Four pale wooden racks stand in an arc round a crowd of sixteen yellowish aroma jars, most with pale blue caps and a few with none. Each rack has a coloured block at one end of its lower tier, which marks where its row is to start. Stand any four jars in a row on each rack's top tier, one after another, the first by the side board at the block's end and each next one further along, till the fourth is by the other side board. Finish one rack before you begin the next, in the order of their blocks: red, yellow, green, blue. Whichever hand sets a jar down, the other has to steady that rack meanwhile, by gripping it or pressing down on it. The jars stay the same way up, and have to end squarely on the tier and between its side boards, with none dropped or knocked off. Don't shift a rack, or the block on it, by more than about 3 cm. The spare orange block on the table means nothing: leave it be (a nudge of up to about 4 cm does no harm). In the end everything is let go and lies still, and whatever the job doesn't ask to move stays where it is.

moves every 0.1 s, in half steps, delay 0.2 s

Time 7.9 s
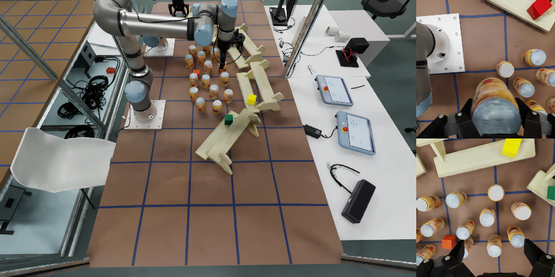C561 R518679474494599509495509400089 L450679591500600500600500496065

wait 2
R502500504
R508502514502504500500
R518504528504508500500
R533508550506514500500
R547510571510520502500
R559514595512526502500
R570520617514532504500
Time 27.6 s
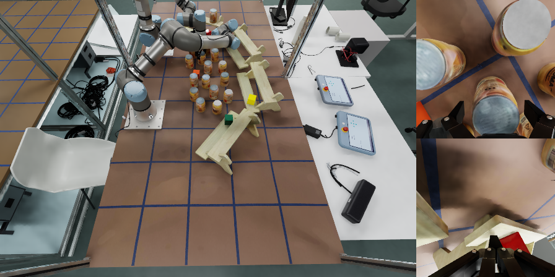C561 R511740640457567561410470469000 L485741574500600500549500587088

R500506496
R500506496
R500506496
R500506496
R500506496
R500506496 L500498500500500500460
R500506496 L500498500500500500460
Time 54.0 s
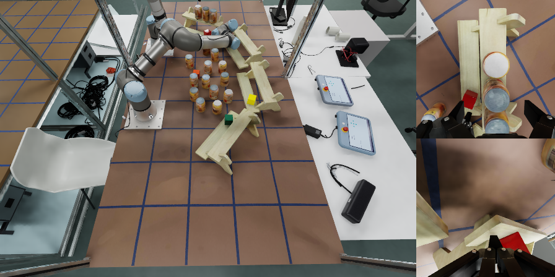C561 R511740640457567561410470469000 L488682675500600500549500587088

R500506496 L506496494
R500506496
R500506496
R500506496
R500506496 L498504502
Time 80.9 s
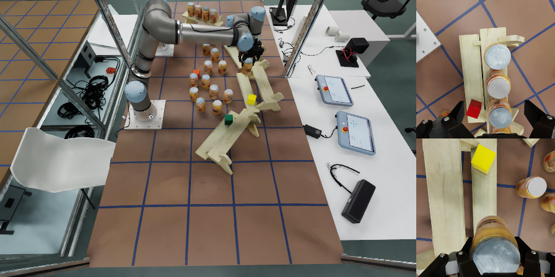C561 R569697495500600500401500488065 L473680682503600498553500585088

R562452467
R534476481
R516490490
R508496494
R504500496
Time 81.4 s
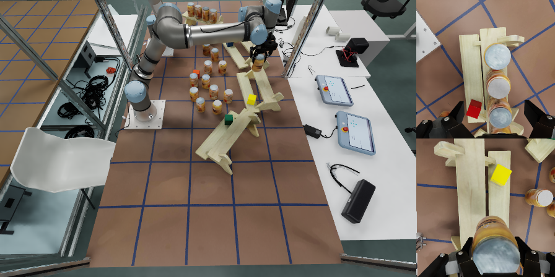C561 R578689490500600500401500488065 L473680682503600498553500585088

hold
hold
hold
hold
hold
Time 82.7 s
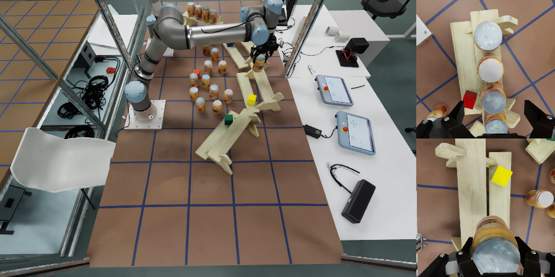C561 R578690490499600500401499488065 L491683678508600498557497582088

L753556324494520478500
L706546347494516482500
L729562287490520480500
L665548331492516486500
L688564263488520484500
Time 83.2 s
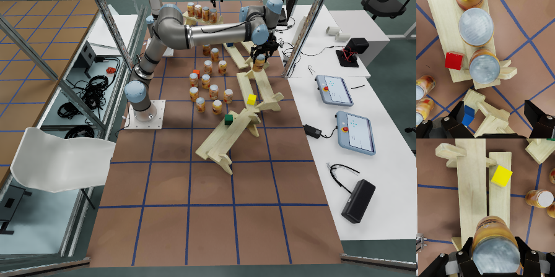C561 R578689490500600500401500488065 L529690654519598494564492576088

L637550312490516488500
L656568236486520486500
L615554290490516488500
L622574214484520486500
L587558275488516490500
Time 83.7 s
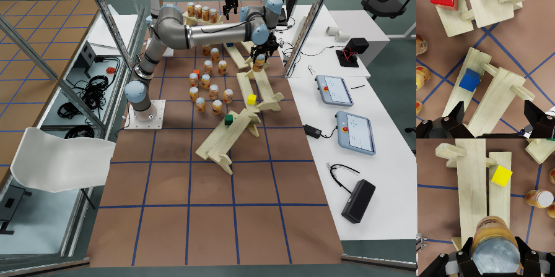C561 R578689490500600500401500488065 L552699621525596487571492570088

L583576203482520490500
L557560269486514494500
L548576205482518492500
L529558274486514494500
L514572222482518494500
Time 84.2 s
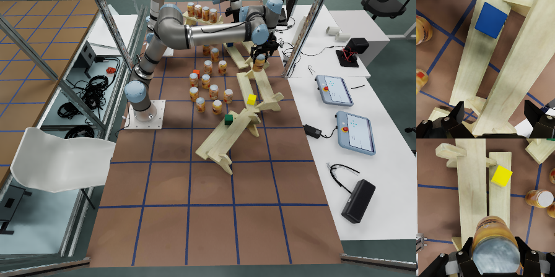C561 R578689490500600500401500488065 L563708586528594478576493565088

L505556290486514496500
L490566252484516498500
L474570244484516498500
L475556296488514500500
L467552310488512500500
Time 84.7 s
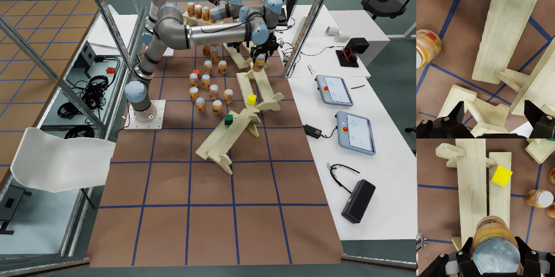C561 R578689490500600500401500488065 L564719546527590467581497558088

L472540356490510500500
L478528400492506500500
L487518438496504500500
L493510466
L496506484
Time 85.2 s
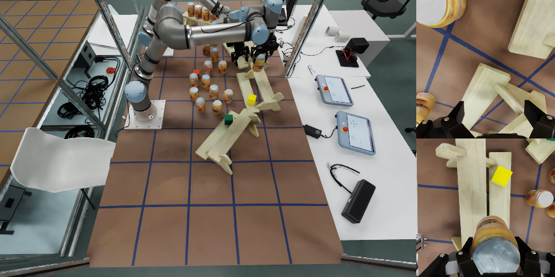C561 R578689490500600500401500488065 L561724526526589462584499555088

L498502492
L500502496
hold
hold
hold
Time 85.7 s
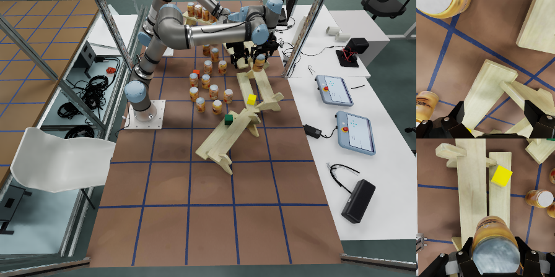C561 R578689490500600500401500488065 L560725524525589461584500554088

hold
L500512502500500500460
L500522502500500500460
L500532502500500500460
L500540502
L500540504500500500460
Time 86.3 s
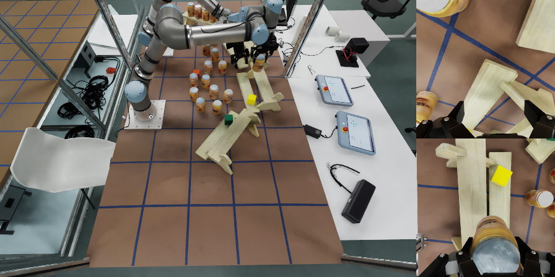C561 R578689490500600500401500488065 L560726524526589461584499554076

L500540504500500500460
L500534504500500500460
L500532504500500500460
L500528502500500502460
L498526502500500502475
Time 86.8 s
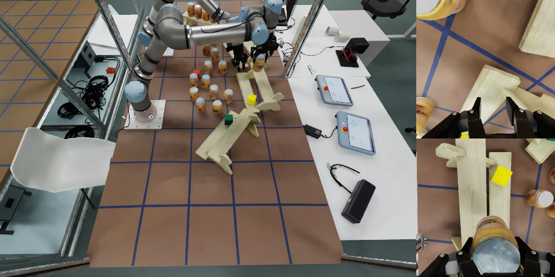C561 R578689490500600500401500488065 L561732524526589461584499554026

L498524502500500502488
L498522502500500500492
L498522502
L498520502
L498518502
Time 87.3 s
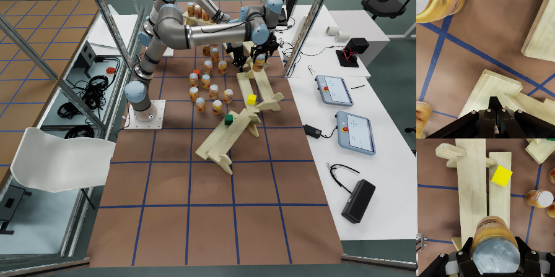C561 R578689490500600500401500488065 L561735524526589461584499554000

L500516502
L500514502
L500514502
L498512502
L498512502
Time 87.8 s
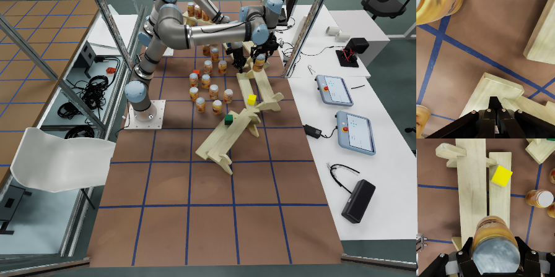C561 R578689490500600500401500488065 L561737524526589461584499554000

L498512502
L498512502
L498510502
L498510502
L498510502
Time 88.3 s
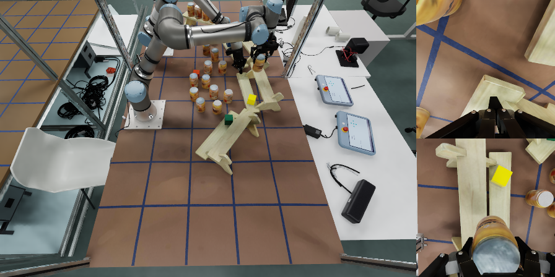C561 R578689490500600500401500488065 L561739524526589461584499554000

L498510504
L498512504
L498512504
L498510502
L498506502
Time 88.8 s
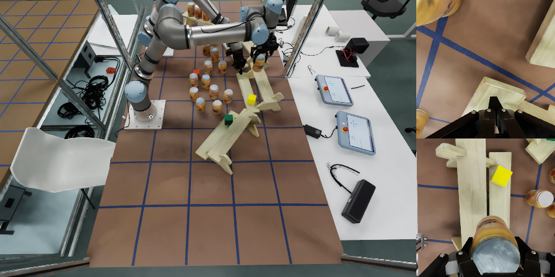C561 R578689490500600500401500488065 L561740524526589461584499554000

L498504502
L498504502
L498504502
L498504502
L498504502
L498504502
R539534437 L498504502
R603600314 L498504502
R601596318 L498504502
R613614276 L498504502
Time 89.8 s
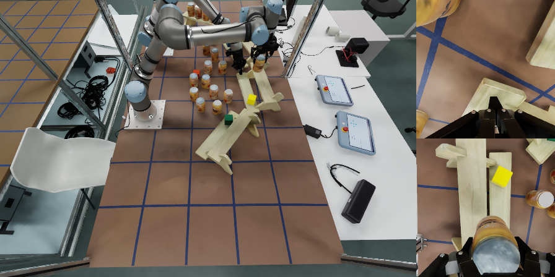C561 R583694482499600500401499488065 L561740524526588461584499554000

R579584333 L498504502
R552558385 L498504502
R529532434 L498504502
R516514468 L498504502
R508506484 L498504502
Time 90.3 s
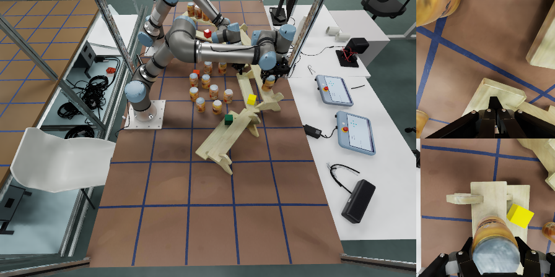C561 R594706460499600499401499488065 L561740524526588461584499554000

R506500494 L498504502
R504498498 L498504502
L498504502
L498504502
L498504502
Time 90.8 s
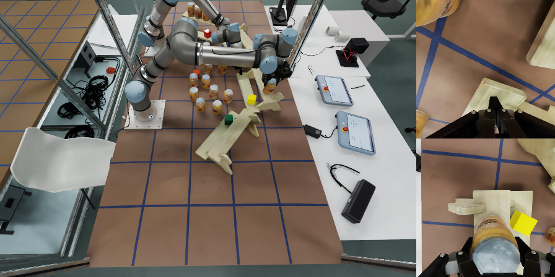C561 R595706458500600500401500488065 L561740524526588461584499554000

L498504502
L498504502
L498504502
R498502502 L498504502
R498504500 L498504502
R498506498 L498504502
R498508498 L498504502
R498508496 L498504502
R498506496 L498504502
R500506496 L498504502
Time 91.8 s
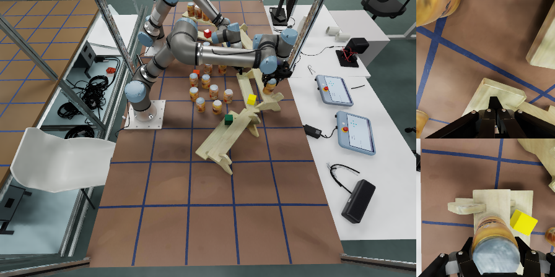C561 R595707458499600500401499488065 L561740524526588461584499554000

R500502496 L498504502
R500502496 L498504502
R500502496 L498504502
R500502496 L498504502
R500502496 L498504502
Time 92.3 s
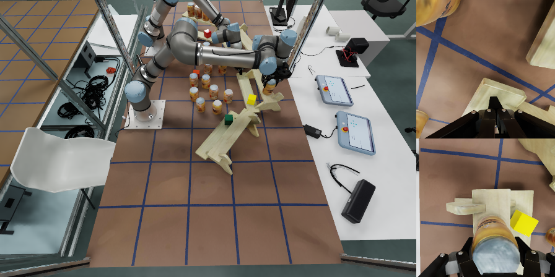C561 R594708458499600500401499488065 L561740524526588461584499554000

R500502496 L498504502
R500504496 L498504502
R500500500 L498504502
L498504502
L498504502
L498504502
R500498500500500500524 L498504502
R500498500500500500524 L498504502
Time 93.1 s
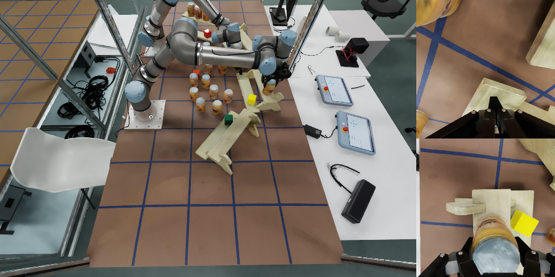C561 R594708458500600500401500488065 L561740524526588461584499554000

R498480502500500500524 L498504502
R498462504500500500524 L498504502
R488422526500500500518 L498504502
R481386548 L498504502
R469374572 L498504502
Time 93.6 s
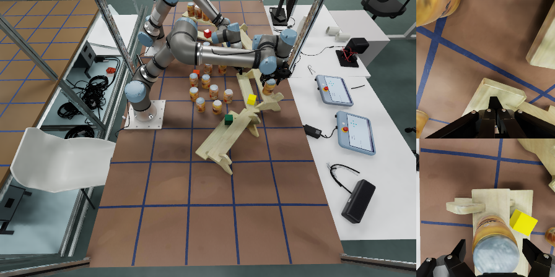C561 R594706459499600500401499488088 L561740524526588461584499554000

R461374591 L498504502
R467406575 L498504502
R477436552 L498504502
R486464528 L498504502
R494480514 L498504502
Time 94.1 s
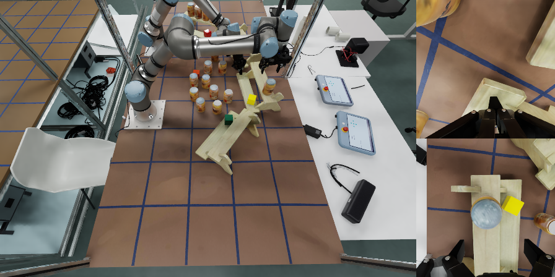C561 R590690469499600500401499488088 L561740524526588461584499554000

R498490506 L498504502
R500492502 L498504502
R500496500 L498504502
L498504502
L498504502
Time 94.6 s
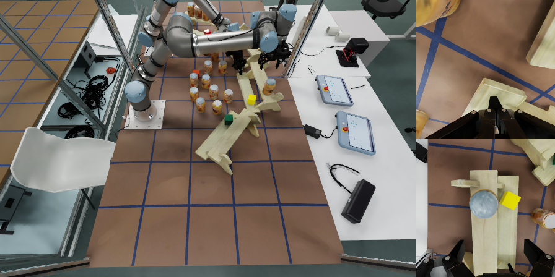C561 R589687471499600500401499488088 L561740524526588461584499554000

L498504502
L498504502
R498506498 L498504502
R492514498 L498504502
R484526498 L498504502
R472540498 L498504502
R458558499 L498504502
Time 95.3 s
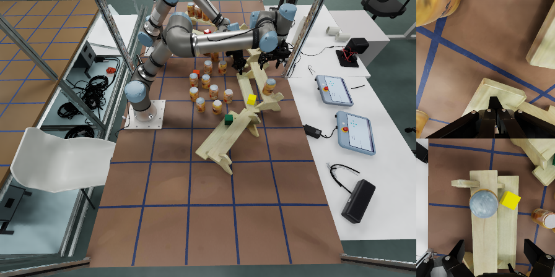C561 R588688471500600500401500488088 L561740524526588461584499554000

R442574497 L498504502
R424588497 L498504502
R406600497 L498504502
R386610498 L498504502
R370618498 L498504502
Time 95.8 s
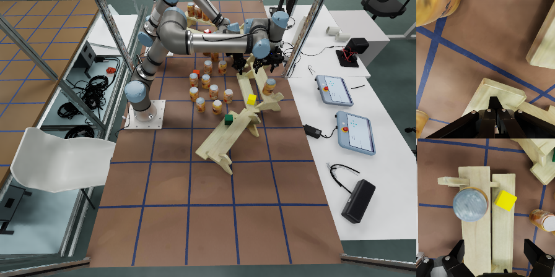C561 R580698471500600500401500488088 L561740524526588461584499554000

R354622498 L498504502
R344622498 L498504502
R336618498 L498504502
R336610498 L498504502
R344600498 L498504502
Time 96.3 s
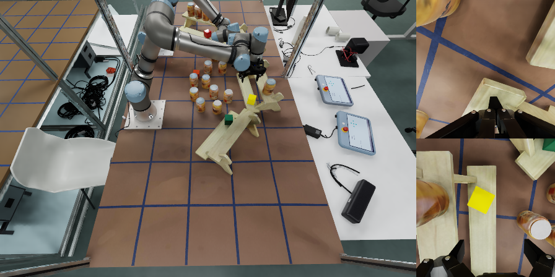C561 R557717471500600500401500488088 L561740524526588461584499554000

R358586498 L498504502
R380570498 L498504502
R410550499 L498504502
R442532499 L498504502
R466520501 L498504502
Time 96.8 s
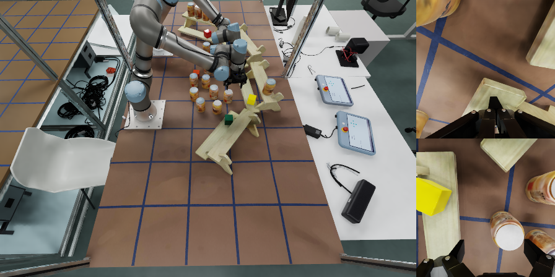C561 R539729471500600500401500488088 L561740524526588461584499554000

R482510500 L498504502
R492506500 L498504502
R496504500 L498504502
L498504502
L498504502
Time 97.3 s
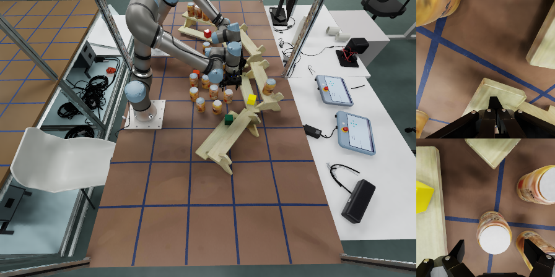C561 R535731471500600500401500488088 L561740524526588461584499554000

L498504502
L498504502
R500522498 L498504502
R500564498 L498504502
R498584496 L498504502
R498576496 L498504502
R498554498 L498504502
R498532498 L498504502
R498516500 L498504502
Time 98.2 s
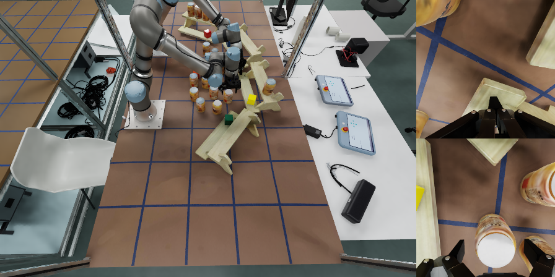C561 R534740470500600500401500488088 L561740524526588461584499554000

R498508500 L498504502
L498504502
L498504502
R500494500 L498504502
R500494500 L498504502
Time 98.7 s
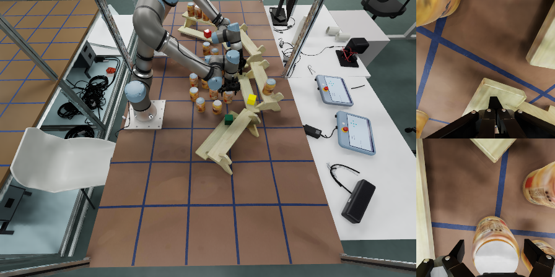C561 R534742470499600500401499488088 L561740524526588461584499554000

R500494500 L498504502
R502494500 L498504502
R502494500 L498504502
R504496500 L498504502
L498504502
L498504502
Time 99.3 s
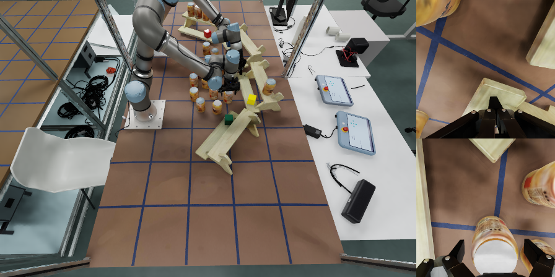C561 R534742470499600500401499488088 L561740524526588461584499554000

L498504502
L498504502
L498504502
R500502500500500500460 L498504502
R500500500500500500460 L498504502
R498498500500500500460 L498504502
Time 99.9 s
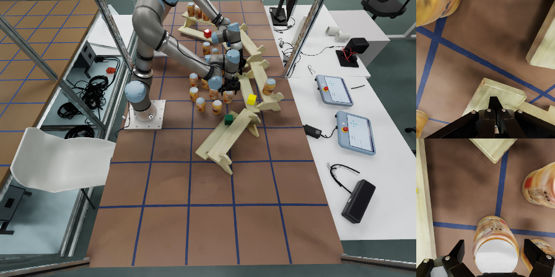C561 R534741470500600500401500488088 L561740524526588461584499554000

R498496500 L498504502
R502482500500500500460 L498504502
R504470500500500500460 L498504502
R526434504500500500460 L498504502
R548402505500500500460 L498504502
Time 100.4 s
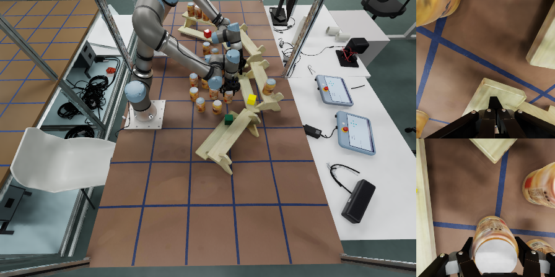C561 R534741470499600500401499488065 L561740524526588461584499554000

R572382509 L498504502
R590370511 L498504502
R604368512 L498504502
R614372514 L498504502
R622378514 L498504502
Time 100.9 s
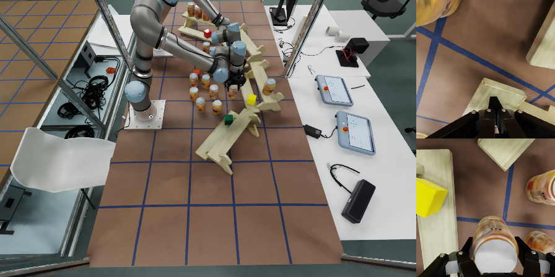C561 R546723471500600500401500488065 L561740524526588461584499554000

R626382516 L498504502
R630388516 L498504502
R632390516 L498504502
R628398516 L498504502
R622406514 L498504502
